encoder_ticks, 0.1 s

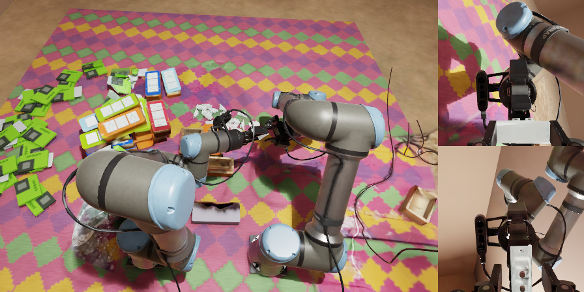R joints -95 -131 -88 -175 140 -45, 389 -198 265, -47 82 34, -88 -38 -29, 44. L joints -102 -93 -143 25 45 -49, 379 -178 274, 47 -81 -34, -11 -44 89, 56. Camera -198 -32 1062, 55 1 -84, 5 -100 2
962,555,1048,55,3637,1531,44,890,995,421,2331,2562,1485,56

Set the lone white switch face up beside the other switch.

954,547,1064,57,3631,1542,44,890,995,421,2331,2562,1485,16
